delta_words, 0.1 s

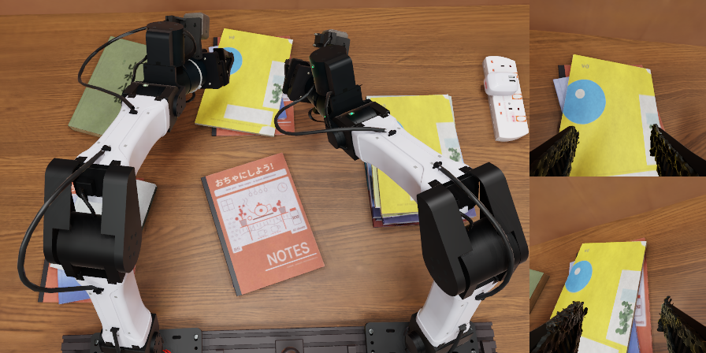R 72 751 477, -28 55 79, 93 37 7, 52. L -94 759 505, 40 59 70, 91 -36 -22, 51. Camera 897, 0 95 32, 100 0 0

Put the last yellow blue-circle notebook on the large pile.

R left 35 down 27 away 21 cw 5 close 1 L left 25 down 20 away 20 tipaway 1 cw 5 tipright 1 close 1
